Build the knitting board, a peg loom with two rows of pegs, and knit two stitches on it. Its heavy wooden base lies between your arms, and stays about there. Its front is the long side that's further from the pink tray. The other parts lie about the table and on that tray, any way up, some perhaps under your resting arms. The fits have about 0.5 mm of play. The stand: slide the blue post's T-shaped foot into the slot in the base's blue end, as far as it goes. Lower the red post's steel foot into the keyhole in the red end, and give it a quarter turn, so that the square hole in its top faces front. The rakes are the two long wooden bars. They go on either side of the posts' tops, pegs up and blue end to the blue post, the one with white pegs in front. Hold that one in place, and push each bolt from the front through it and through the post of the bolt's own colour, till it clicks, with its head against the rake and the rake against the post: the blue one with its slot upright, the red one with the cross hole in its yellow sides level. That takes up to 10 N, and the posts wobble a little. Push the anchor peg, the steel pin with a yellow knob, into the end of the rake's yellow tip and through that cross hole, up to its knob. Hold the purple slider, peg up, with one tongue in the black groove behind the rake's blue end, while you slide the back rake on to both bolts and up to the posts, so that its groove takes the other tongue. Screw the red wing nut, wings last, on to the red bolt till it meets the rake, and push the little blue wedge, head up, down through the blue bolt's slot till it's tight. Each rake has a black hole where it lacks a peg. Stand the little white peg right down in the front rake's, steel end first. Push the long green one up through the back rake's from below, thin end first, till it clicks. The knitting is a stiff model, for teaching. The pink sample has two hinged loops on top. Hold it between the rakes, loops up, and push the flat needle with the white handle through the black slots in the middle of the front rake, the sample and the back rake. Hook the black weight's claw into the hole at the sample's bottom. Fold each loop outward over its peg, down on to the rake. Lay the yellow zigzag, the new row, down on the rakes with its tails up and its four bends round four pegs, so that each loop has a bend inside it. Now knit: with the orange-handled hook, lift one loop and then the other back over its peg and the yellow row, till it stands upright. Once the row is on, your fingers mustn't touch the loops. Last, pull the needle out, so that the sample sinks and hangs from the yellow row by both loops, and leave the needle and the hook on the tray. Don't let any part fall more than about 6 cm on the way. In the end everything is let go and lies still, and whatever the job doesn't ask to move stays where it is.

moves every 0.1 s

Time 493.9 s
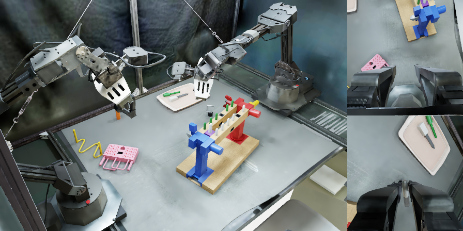C537 R525651484485582556481553417008 L472620407539588526447499584029

R505474482515503519493
R506474481513503520493
R507474481511503521493
R508474480510503522493
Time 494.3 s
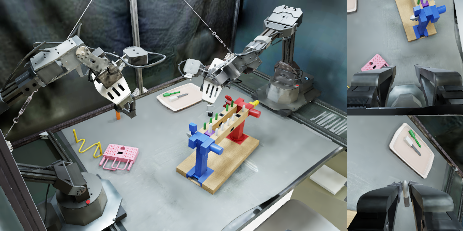C537 R528644476470567568465559427008 L472620407539588526447499584029

R508475479509502522493
R509475479508501522493
R511476478506501523493
R512476477505501524493
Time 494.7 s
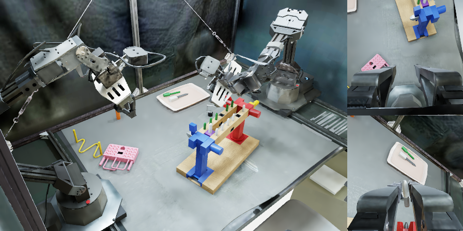C537 R532637468455550574449553433008 L472620407539588526447499584029

R513477477504500524494
R515478477503499524494
R516479476502498524494
R518481476501498524494
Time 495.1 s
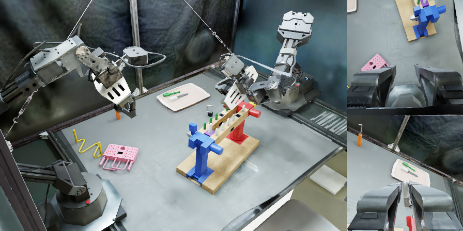C537 R538631460442534574437539433008 L472620407539588526447499584029

R519483476500498524494
R520485477499497524494
R520487477498496524494
R522493478498495523494
